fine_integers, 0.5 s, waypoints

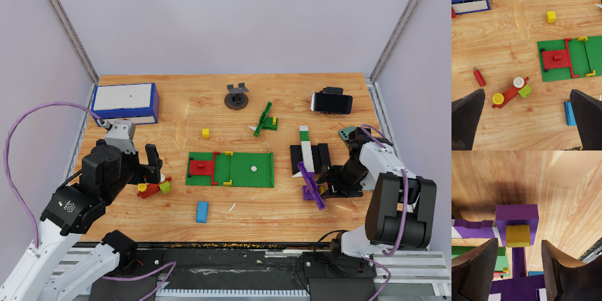R 216 -280 57, -1 15 -99, -100 -2 1, 46. L 206 233 257, 87 -18 -46, -16 -98 7, 90. Camera -196 -4 958, 52 2 -85, 1 -100 -2
21605,-28028,5719,-21630,21254,1751,4614,20597,23265,25705,25577,-1499,15474,9037

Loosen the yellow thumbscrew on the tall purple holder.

21590,-28005,5704,-21963,20915,1681,1742,20604,23257,25731,25566,-1495,15483,9036
